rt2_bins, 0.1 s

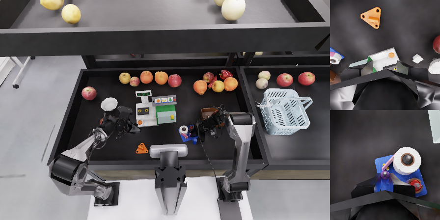R 323 -158 55, -5 55 -83, 100 4 -4, 15. L 304 180 205, 37 -15 -91, 34 94 -2, 50. Camera -160 -4 1084, 54 0 -84, -3 -100 -2

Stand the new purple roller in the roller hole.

0 128 128 127 128 128 128 255 128 128 128 128 128 128 108
